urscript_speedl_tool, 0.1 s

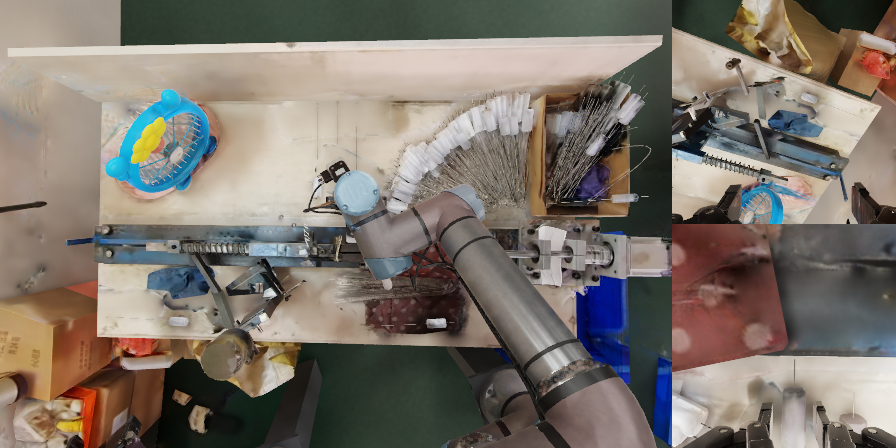R 5 949 47, 0 100 -1, -100 0 1, 35. L -365 550 -303, -14 89 43, -94 1 -34, 87. Camera 965, -5 100 0, 100 5 0

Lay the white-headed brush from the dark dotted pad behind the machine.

speedl(in_tool([0.005, -0.002, -0.021, 0.00, 0.00, 0.00]), a=5) # right
rq_move(151) # right
speedl(in_tool([0.000, 0.000, 0.000, 0.00, 0.00, 0.00]), a=5) # left
rq_move(1) # left
